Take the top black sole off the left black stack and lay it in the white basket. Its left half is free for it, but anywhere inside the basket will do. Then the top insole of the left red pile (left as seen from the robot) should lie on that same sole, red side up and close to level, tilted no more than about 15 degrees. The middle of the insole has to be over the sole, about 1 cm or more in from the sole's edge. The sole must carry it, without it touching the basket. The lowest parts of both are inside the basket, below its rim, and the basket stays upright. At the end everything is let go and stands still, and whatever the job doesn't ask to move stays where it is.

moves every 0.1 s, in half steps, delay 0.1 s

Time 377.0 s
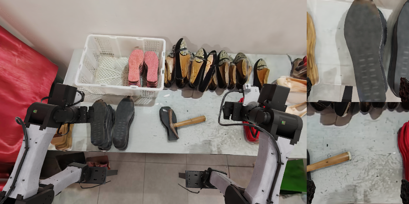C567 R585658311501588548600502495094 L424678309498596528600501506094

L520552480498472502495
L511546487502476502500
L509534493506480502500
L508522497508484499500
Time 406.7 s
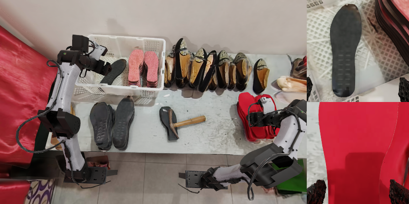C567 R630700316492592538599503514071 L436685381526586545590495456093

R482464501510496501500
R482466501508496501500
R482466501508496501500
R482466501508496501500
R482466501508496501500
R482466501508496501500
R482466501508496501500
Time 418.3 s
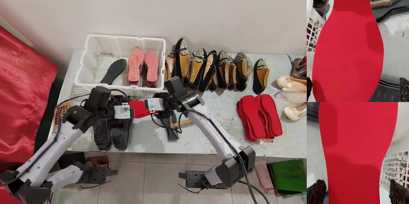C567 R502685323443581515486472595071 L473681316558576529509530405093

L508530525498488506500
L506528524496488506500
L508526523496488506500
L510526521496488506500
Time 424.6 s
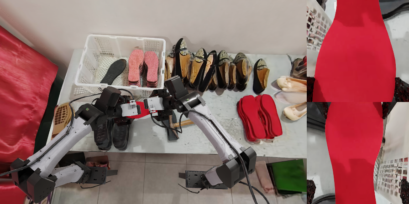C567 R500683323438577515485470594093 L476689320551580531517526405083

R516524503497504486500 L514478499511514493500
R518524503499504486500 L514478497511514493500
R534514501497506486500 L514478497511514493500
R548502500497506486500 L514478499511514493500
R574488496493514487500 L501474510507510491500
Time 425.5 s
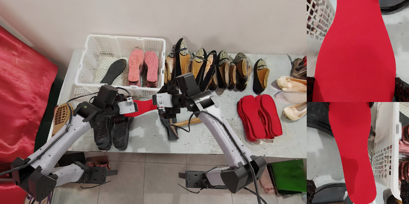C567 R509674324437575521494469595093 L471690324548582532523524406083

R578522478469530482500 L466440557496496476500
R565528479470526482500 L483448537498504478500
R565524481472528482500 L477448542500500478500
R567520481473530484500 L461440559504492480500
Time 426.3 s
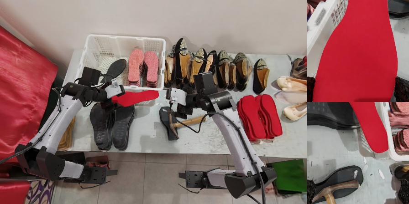C567 R522669323440577524516482597094 L461686334556581520535499406084

R579520482469536482500 L421438611513468491500
R569524482472530482500 L430446598518470495500
R572522478470532482500 L428456598518466501508
R576518478469534482500 L430462598518464503500
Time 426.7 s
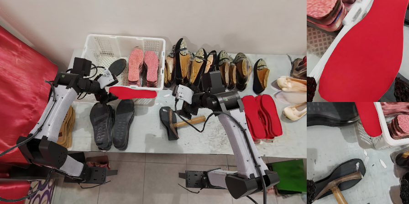C567 R528667322442578526528489595094 L451682345554580525549494413083

R581518480468536480500 L458464582516474499495
R574520478468532480500 L464470579514474499495
R566526475470528480500 L461470583514472499495
R556530475472522480500 L466466575516476499495
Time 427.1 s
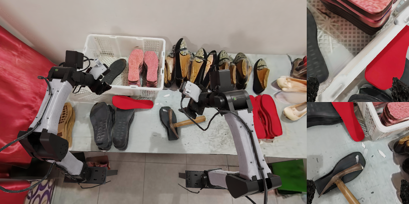C567 R535664322445579529542496591094 L441681357544582535568495427078

R550534476474518480500 L460466579516474501495
R544532478476514480500 L458466582516472501495
R543532481478512480500 L464466575516476501495
R541534483480510480500 L464480575512476503495
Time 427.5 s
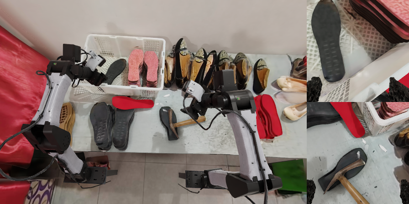C567 R537663322446579528546499589094 L434681368535583543581497441071

R539536483480510480500 L462490577508476505495
R537538483480508480500 L466494575506478506495
R537538483482508479500 L475520560501486508495
R537538483482508479500 L483542543493494511495
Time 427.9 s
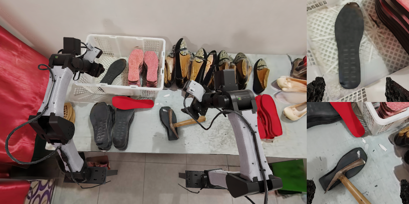C567 R537663321446580528546500589094 L429684379525585547589499455064

R537538485482508479500 L491558539489502511495
R537538485482508479500 L498542528493506509495
R537538485482508479500 L503546518491510509495
R537538485482508479500 L507548509489512511495
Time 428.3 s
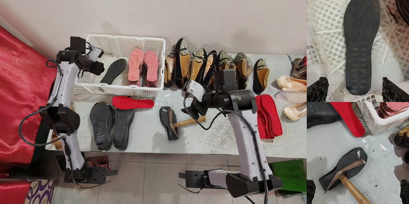C567 R537663321446580528546500589094 L427694384519589540591499459058

R537538485482508479500 L507556515489512511495
R533534485484508481500 L513544509491514509495
R525530488487504485500 L516552503491516507495
R515524491489502489500 L516554501493516507495
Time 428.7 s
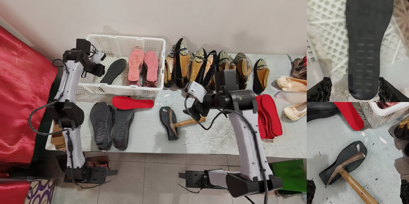C567 R540665320451583527549501587094 L425706385513594531592500460050

R511522493491502491500 L516540505496516504495
R510520495491500491500 L516552503496516504495
R510518495491500493500 L516560503498516502495
R508518495491500493500 L518552505500516500495
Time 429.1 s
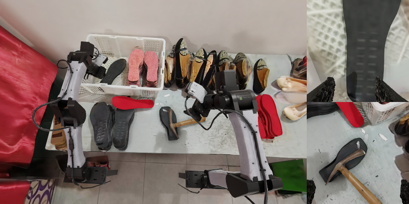C567 R541666320452584526549501587094 L425714384510596526592501460043

R508518497493500493500 L519540511506516500495
R508516499493500493500 L520524519512516499495
R508516499493500493500 L519524517510516499495
R508516499493500493500 L519512517512516497495
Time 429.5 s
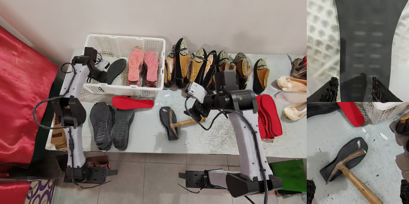C567 R541666319452584526549501587094 L425723382509597522592500460037

R508516499494500494500 L520502520514516497495
R506516500494500494500 L519502517512516497495
R506514500496500494500 L519498515510516497495
R506514502496500494500 L519500515510516497495
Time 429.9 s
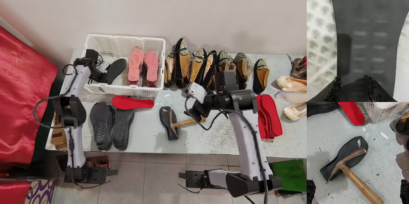C567 R541666319453584525549502587094 L425725383509597522592501460031

R506514502496500494500 L519502515510516497495
R504514500496500494500 L519504513510516497495
R504514500496500496500 L517506511508516497495
R504514500496500496500 L517506511510516497495
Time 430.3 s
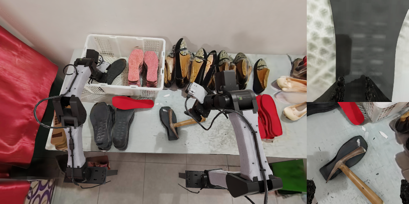C567 R541666319453585526550501587094 L425725383509597523592501460023

R504514500496500496500 L515506513510514497495
R504514500496500496500 L515506513508514497495
R504514500496500496500 L513504513508514497495
R504514500496500496500 L511504513508514497495
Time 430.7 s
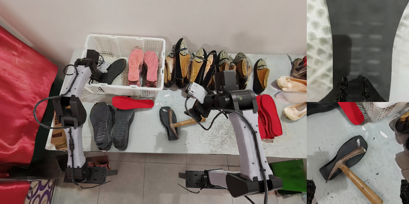C567 R542666319453585526550501587094 L426725383510597523591501459018

R502514500496498496500 L511504515508514497495
R502512500 L509504515508514497495
R502512500 L509504515508514499495
R500508498 L509504515508514499495
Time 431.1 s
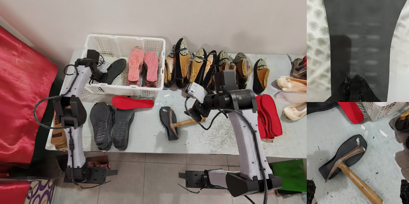C567 R542667320454585525550501587094 L427725383510597523591500459010

R500508498 L509504515508514499495
R500506498 L507504513508514497495
R500506498 L509504513508514497500
R500506498 L509506509506514498500
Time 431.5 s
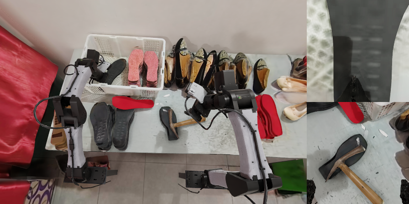C567 R542667320454585525550501587094 L426725384509596525591502459000

R500506498 L510506505504514498500
R500506498 L510506505504514498500
R500506498 L510506503504514498500
R500504498 L508506503504514498500
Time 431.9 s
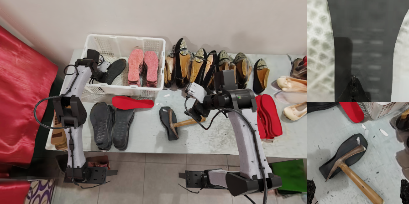C567 R542667320454586524550502587094 L426725384509596526591502459000

L508506501502514498500
L510506501502514498500
L510504501502514498500
L510504501502514498500
L508504501502514498500
L510506501502514498500
L510486501504514498509
L510466501504514498509
L508420499508514495528
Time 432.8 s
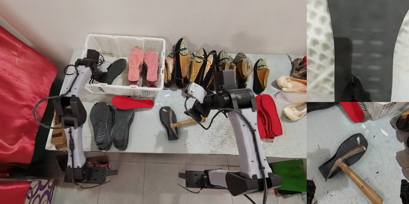C567 R542667320454586524549502587094 L426725384509596526591502460007

L510374497513514493522
L513340493523514486530
L517320481531516481519
L519344480527516484526
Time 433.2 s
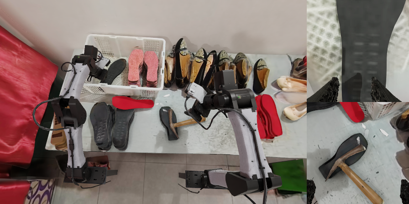C567 R542667320454586524549502587094 L427714384511595529591502459046

L516328475531518483517
L516328471529522482509
L524334446527532482514
L522360454525530486514
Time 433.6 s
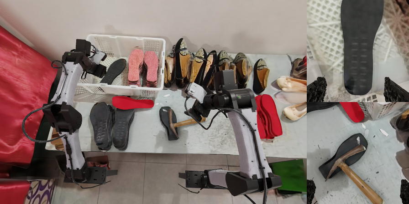C567 R542667320454586524549502587094 L428696382517591537590501457069

L531354437527538488508
L542388422523548490506
L549418406517556493506
L547438416515552493500
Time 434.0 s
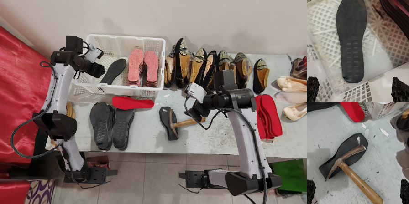C567 R542668319455586524549502587094 L430684375523588541586501448080

L552438422519556492505
L556440419521558492505
L552440428523554492500
L558438425525556492506
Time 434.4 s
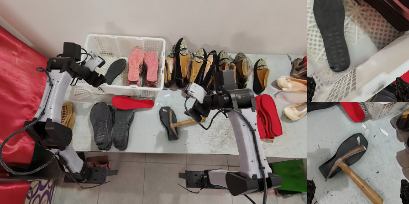C567 R542668319455586524549502587094 L433683361532588534574500433086

L564438421527560492506
L560442427525556492500
L565458429527554492500
L569474428527550492500
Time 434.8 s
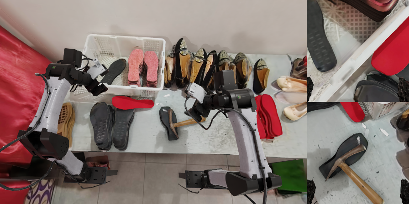C567 R542668319455586524549502587094 L438681353537587531562502422091

L572490422527550492500
L575494436529546492500
L572496450533542491500
L567498463533536489500
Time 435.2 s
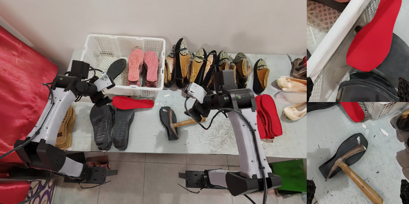C567 R542668319455586524549502587094 L447688339541587525547503412091

L558492471531530489500
L551484480531526489500
L545476486529524490500
L539474487527522490500
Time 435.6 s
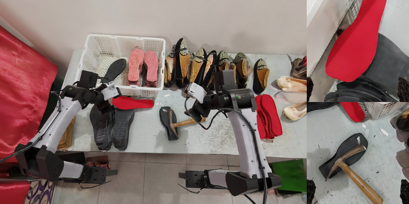C567 R542668319455586524549502587094 L453695334544586525540506409091

L533472489525520492500
L529472490525520492500
L527470490523518492500
L525470490523518492500
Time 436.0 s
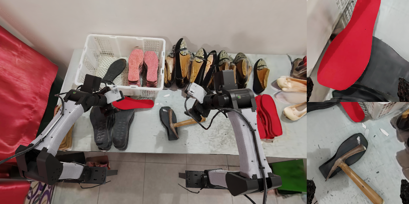C567 R542668319455586524549502587094 L455696333545586526538508408091

L525470490522518494500
L521468490522518494500
L519468492522516494500
L517468493521516492500
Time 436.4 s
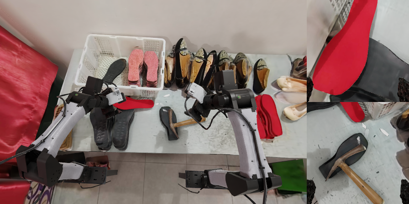C567 R542668319455586524549502587094 L457698332545585526536509407091

L517466493521516492500
L518462495519516492500
L518460495519516492500
L518460495519516492500
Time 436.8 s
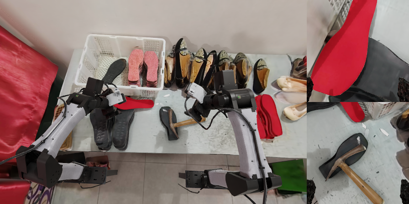C567 R542668319455586524549502587094 L457699331546585526536509407091

L518460495519514492500
L518460495519514492500
L516460495519514492500
L516460495519514492500
L514462495517514493500
L514462495518514495500
L514462495518514495500
L514462495517514493500
L516462495517514493500
L515462493517514493500
L515462493517514493500
L516462495517514493500
L516462495517516493500
L500500500500500500500
hold
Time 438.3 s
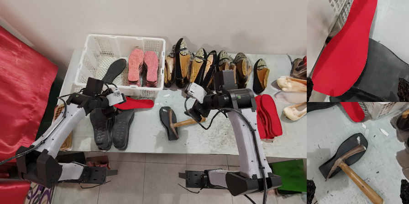C567 R542668319455586524549502587094 L457698332545585527536510407091

hold
L506492498502506498500
L508488495504508496500
L508488495504508496500
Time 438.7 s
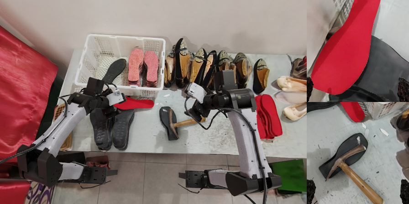C567 R542668319455586524549502587094 L456700332543586527538509408091

L516490497506508494500
L526492496506506494500
L554498496509506487500
L580504496513506483500
L592508497515504481500
L597502504518502476500
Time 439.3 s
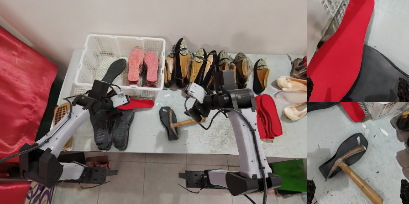C567 R542668319455586524549502587094 L465703330547585526537508408091

L597498512520500476500
L598500516520500474500
L598502518520500474500
L598500518520498474500
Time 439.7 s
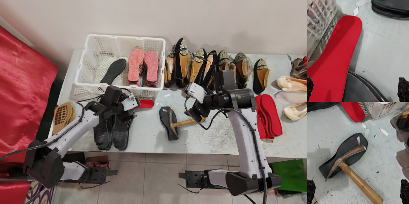C567 R542668319455586524549502587094 L478706329553579530539509408091

L582508526518498478500
L565512531517500483500
L543508531515500487500
L530508528515502489500
